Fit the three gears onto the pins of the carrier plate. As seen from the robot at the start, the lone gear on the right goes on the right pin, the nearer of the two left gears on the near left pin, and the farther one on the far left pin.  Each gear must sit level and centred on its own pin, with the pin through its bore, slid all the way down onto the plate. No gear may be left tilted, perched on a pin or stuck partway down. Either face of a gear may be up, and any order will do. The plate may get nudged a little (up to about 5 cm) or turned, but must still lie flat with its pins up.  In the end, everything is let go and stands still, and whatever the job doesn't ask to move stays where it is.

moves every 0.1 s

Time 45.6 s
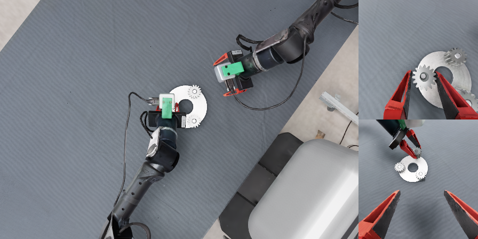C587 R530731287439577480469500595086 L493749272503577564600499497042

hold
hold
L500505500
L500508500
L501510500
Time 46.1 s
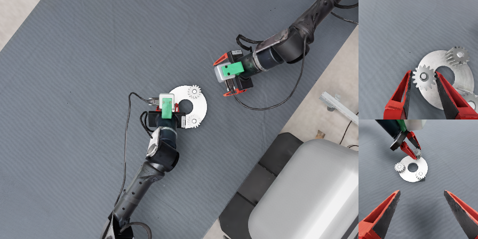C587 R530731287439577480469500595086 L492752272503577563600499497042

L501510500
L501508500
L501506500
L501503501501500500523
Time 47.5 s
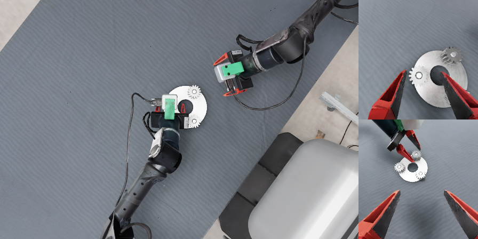C587 R530731287439577480469500595086 L495747270504577564600498496064

L492452473501500502524
L489456461501499502524
L488469457500498501513
L488478460
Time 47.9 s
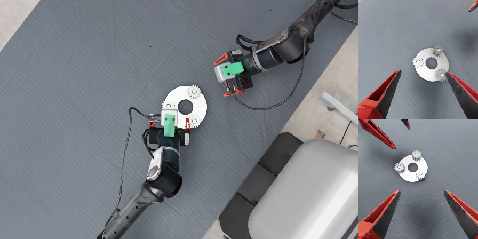C587 R530731287439577480469500595086 L495733260504576565600499495087

L490486471
L492491480
L494496490
L497498495
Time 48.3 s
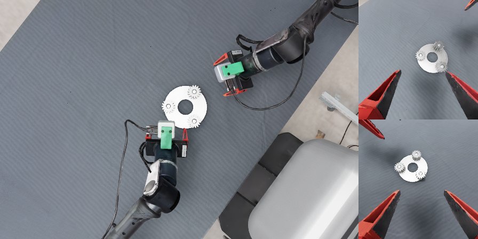C587 R530731287439577480469500595086 L493729252502576565600500497087

L498499498
hold
hold
hold
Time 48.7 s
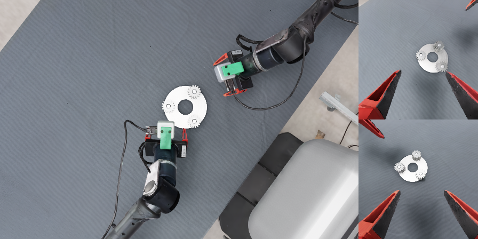C587 R530731287439577480469500595086 L492729252502576565600500497087

hold
hold
hold
hold
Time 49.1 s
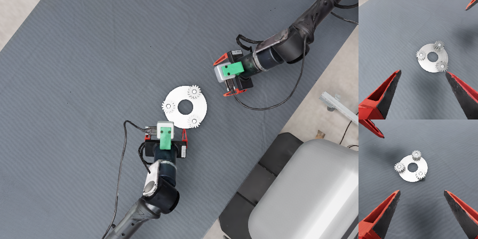C587 R530731287439577480469500595086 L492729251502576564600500497087

hold
hold
hold
hold
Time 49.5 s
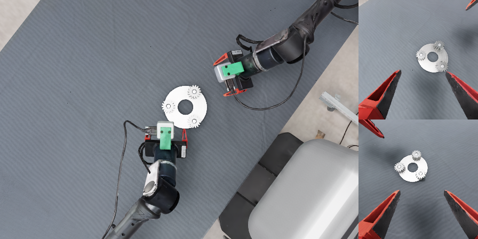C587 R530731287439577480469500595086 L492729251502576564600500497087

done
